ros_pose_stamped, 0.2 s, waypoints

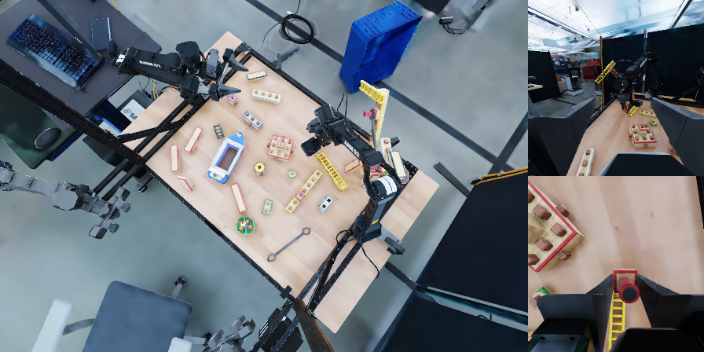R 189 -99 55, 8 21 -97, 96 -28 2, 31. L 99 229 288, 38 -92 6, -92 -38 -2, 80. Camera -271 -193 1109, 18 16 -97, 65 -76 0
right_pose: {position: {x: 0.1893, y: -0.0994, z: 0.0552}, orientation: {x: -0.795, y: -0.596, z: -0.096, w: 0.060}}
right_gripper: {position: 0.0309}
left_pose: {position: {x: 0.0990, y: 0.2292, z: 0.2880}, orientation: {x: 0.565, y: -0.387, z: 0.609, w: 0.401}}
left_gripper: {position: 0.0798}

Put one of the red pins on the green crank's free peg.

right_pose: {position: {x: 0.1423, y: -0.0819, z: 0.0720}, orientation: {x: -0.677, y: -0.729, z: -0.077, w: 0.063}}
right_gripper: {position: 0.0000}
